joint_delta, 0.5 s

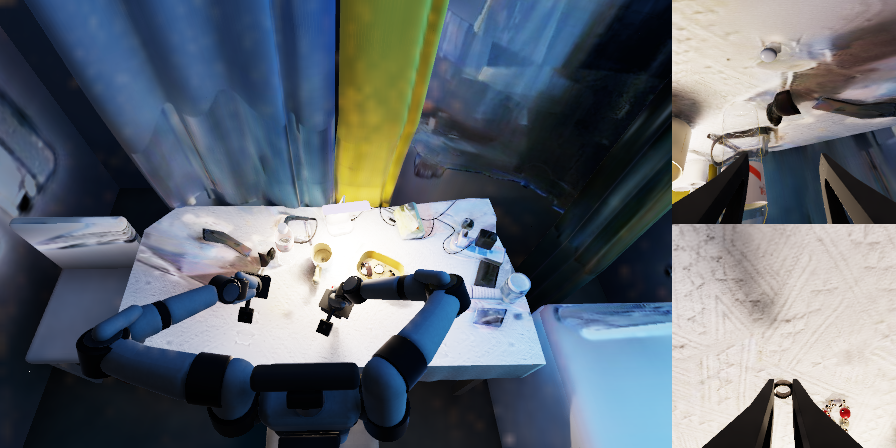R joints -74 36 -103 -105 -22 5 -52, 318 -63 41, -1 0 -100, 44 90 0, 11. L joints -77 72 -92 -127 -77 -23 -46, 378 191 170, 52 8 -85, 13 98 17, 44. Camera -138 -41 1267, 55 -2 -83, -2 -100 1

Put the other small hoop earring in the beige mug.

R428525547468541479450489 L500500500500500500500501
